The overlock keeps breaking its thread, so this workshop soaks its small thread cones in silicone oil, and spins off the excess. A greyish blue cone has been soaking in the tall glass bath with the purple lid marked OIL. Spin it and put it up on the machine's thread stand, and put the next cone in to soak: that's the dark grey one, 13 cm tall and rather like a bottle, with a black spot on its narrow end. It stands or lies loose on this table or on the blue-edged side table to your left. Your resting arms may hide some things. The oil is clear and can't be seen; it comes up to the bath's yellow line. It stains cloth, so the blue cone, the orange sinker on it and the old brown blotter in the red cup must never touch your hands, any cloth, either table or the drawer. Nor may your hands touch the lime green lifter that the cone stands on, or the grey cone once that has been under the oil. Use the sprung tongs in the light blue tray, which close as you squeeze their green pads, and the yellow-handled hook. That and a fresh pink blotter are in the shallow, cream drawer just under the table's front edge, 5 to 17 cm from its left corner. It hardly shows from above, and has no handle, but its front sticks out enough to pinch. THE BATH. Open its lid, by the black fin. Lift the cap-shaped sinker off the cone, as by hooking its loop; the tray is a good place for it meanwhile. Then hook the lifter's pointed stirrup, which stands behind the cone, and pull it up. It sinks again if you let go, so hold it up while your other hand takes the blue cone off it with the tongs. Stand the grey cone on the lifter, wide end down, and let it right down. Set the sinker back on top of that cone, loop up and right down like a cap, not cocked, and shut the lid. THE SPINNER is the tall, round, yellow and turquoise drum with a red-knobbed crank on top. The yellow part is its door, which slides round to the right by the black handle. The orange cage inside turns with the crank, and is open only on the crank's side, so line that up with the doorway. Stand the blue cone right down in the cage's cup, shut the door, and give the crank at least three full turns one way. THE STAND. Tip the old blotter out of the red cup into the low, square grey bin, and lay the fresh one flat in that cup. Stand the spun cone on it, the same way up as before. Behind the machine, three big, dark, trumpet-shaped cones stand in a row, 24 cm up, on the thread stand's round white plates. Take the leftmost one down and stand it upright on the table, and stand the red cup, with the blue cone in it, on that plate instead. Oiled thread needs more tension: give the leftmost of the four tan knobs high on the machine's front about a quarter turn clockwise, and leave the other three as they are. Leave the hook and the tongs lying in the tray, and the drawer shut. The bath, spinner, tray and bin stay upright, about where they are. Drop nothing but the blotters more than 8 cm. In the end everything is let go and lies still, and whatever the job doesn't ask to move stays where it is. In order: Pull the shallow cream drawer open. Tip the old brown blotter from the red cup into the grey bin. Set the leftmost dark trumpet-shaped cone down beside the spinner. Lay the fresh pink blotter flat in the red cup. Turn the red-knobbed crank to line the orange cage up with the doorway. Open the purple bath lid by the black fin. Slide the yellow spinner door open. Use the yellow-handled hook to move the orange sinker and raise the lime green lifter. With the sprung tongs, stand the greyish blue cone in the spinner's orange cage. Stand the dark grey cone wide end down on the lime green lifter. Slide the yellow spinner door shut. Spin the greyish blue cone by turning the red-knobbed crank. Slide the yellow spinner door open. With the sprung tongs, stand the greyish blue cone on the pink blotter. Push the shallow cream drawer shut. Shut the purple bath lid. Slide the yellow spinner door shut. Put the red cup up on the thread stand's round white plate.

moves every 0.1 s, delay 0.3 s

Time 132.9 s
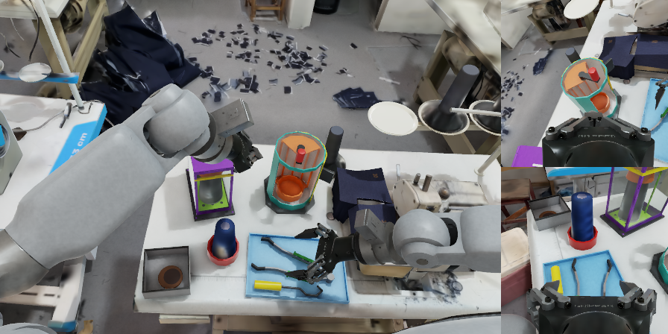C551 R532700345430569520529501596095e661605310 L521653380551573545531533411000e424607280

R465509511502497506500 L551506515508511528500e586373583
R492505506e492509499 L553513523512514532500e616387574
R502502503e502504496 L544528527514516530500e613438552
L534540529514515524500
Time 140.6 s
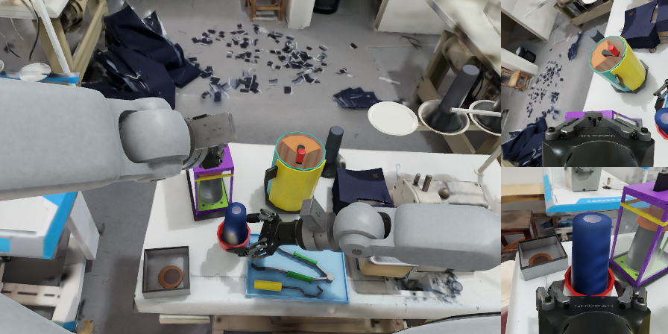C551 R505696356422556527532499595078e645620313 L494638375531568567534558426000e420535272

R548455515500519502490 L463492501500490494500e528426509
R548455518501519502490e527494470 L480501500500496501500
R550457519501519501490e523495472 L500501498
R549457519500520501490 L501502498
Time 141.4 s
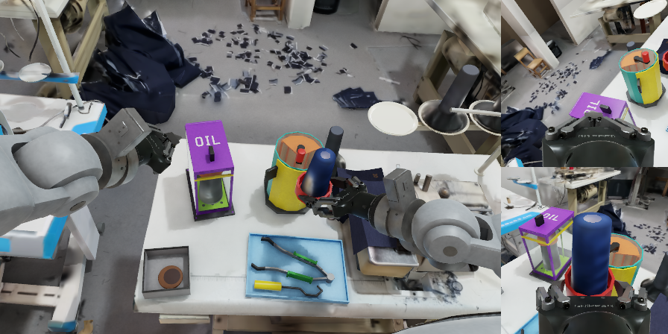C551 R547664371452556567581500558078e670614293 L476633372536557574565541437000e417532253

R550468539502520501490
R549477544501520500490
R549481549502520500490e490507511
R546486551502520500490e486510514
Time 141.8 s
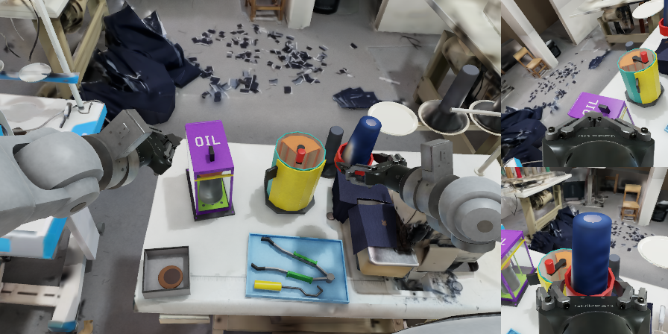C551 R568652383473556578595500533078e673610290 L476634371536557574565541436000e417531254

R545490551501520500490
R536493545501515501490
R530494539501512501490
R519503531500507500490
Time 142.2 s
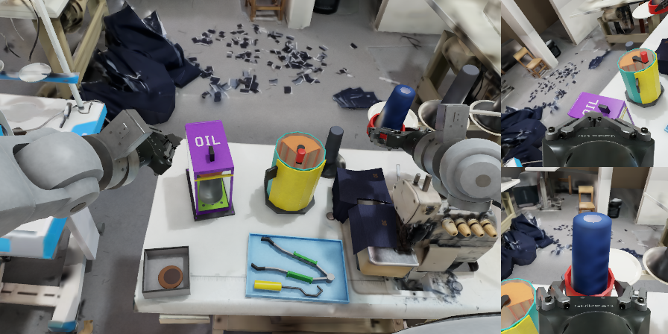C551 R588646402497555583600499504078e670612294 L476634371536557574565541436000e417531254

R509508527501503500490
R504505516
R501501506
R499496502
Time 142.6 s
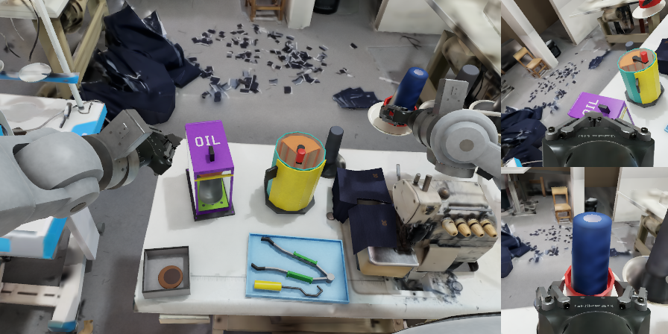C551 R598647416508555583600500490078e665613300 L476634371536557574565541436000e417531254

R499496502
R499496502
R499496502
R500497501
R500498501
hold
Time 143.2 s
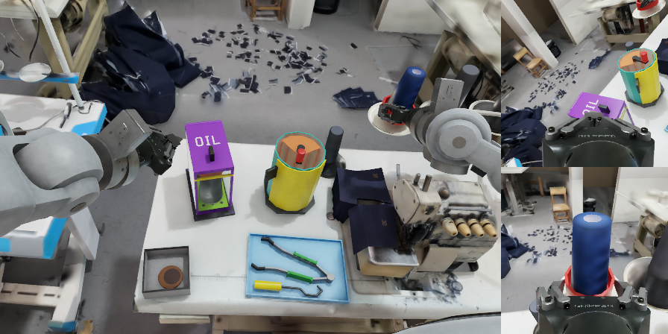C551 R598648419509555583599499489078e664614301 L476634371536557574565541436000e417531254

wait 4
R500507500 L500500499500500500540
R500514500 L500500499500500500540
R500517498 L500500499500500500540
R499514498 L500500500500500500540
R499508499 L500500500500500500540
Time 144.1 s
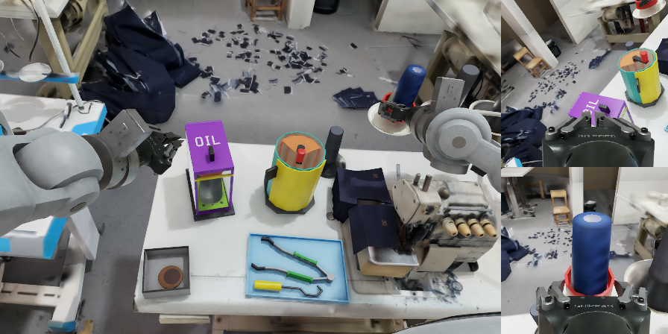C551 R598648419509554584599500489078e664614301 L476634371536557574565541437017e418531254

R499506498 L500500500500500500540
R499504498 L500500500500500500533
R499503498 L500500500500500500520
R499503499 L500500500500500500509
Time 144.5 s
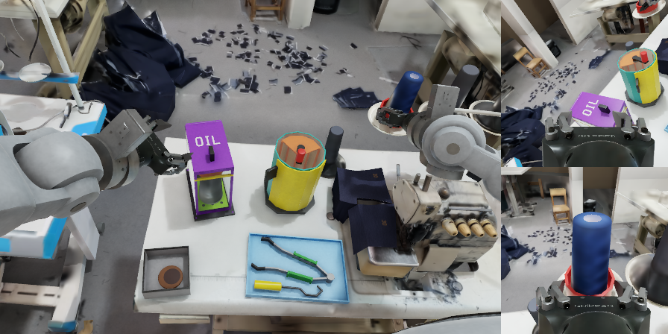C551 R598652419509554584599500489078e664615300 L476634371536557574565541436073e418531254

R499503499
R500502499
hold
hold
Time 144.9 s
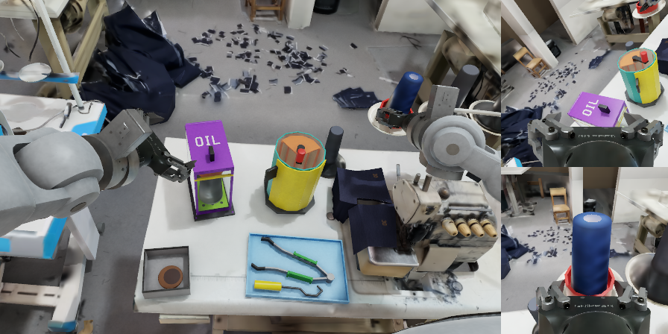C551 R598652419509554584599500489078e664615300 L476634371536557574565541436100e418531254

hold
R500501499500500500518
R500500499500500500518
R500500500500500500516
R501501500499500500506
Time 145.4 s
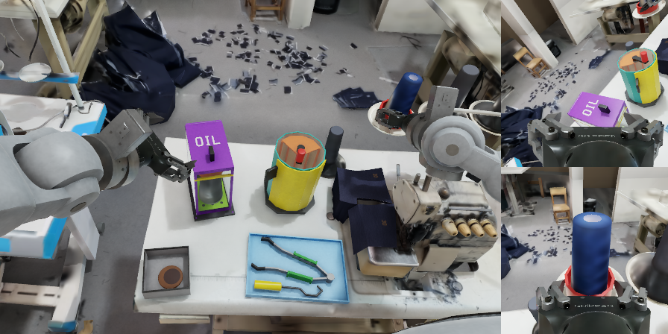C551 R598653419509554583599500489079e664615300 L476634371536557574565541436100e418531254

R499492489
R498482478
R494473469
R493472463
